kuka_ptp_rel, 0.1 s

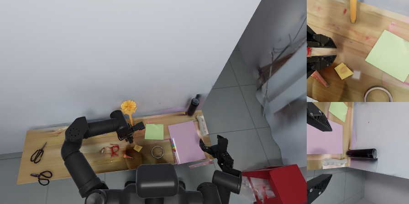R joints 25 -11 -32 -156 -3 72 42, 373 -332 218, 79 22 -57, 26 -97 -1, 108. L joints 85 140 63 -105 92 63 8, 372 190 52, 0 -3 -100, -87 -49 1, 20. Camera 52 -4 1353, 44 3 -90, 4 -100 -1

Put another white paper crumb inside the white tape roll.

L: PTP_REL {A1 -0.82, A2 -1.31, A3 -1.20, A4 0.60, A5 -3.30, A6 -0.37, A7 -3.36}
L: GRIP(21.4)
